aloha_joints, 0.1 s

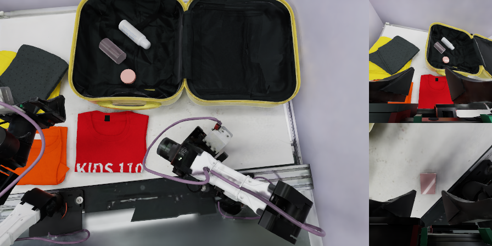R joints 54 69 40 -71 28 109, 120 -222 55, 29 -40 -87, -79 -61 2, 74. L joints -29 48 44 -14 -23 -21, 294 207 254, 96 -7 -28, -1 -97 23, 91. Camera 66 -159 885, 20 -2 -98, -10 -100 0
[-0.507, 0.838, 0.770, -0.246, -0.403, -0.370, 1.00, 0.946, 1.213, 0.698, -1.247, 0.481, 1.908, 0.82]

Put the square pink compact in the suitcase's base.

[-0.507, 0.838, 0.770, -0.246, -0.403, -0.370, 1.00, 0.936, 1.224, 0.659, -1.160, 0.493, 1.883, 0.82]
